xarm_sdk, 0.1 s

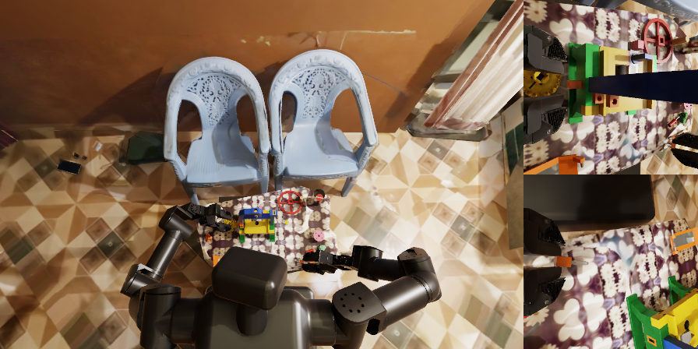R 223 -214 42, 10 64 -76, 99 -17 -1, 14. L 396 148 92, 2 -64 -76, -100 -3 0, 28. Camera 35 -27 1405, 43 2 -90, 2 -100 -1
right.set_servo_cartesian([222.9, -213.6, 42.3, -179.2, -40.6, 79.6])
right.set_gripper_position(142)
left.set_servo_cartesian([396.0, 148.4, 92.5, 179.9, -40.2, -88.4])
left.set_gripper_position(284)

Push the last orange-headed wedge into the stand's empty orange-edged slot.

right.set_servo_cartesian([240.3, -205.9, 52.1, -180.0, -40.8, 81.3])
right.set_gripper_position(0)
left.set_servo_cartesian([395.8, 148.2, 92.3, 179.9, -40.1, -88.4])
left.set_gripper_position(286)
